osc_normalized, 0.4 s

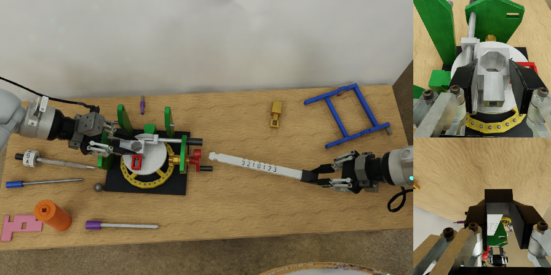R 414 -225 317, 20 68 -71, -96 29 1, 26. L 509 196 341, -10 -85 -52, -99 12 1, 34. Camera 129 45 1214, 41 -3 -91, -6 -100 0

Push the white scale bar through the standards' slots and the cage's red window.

[0.064, 0.273, 0.020, 0.008, -0.004, 0.252, 0.99, 0.000, 0.000, 0.000, 0.000, 0.000, 0.000, 1.00]
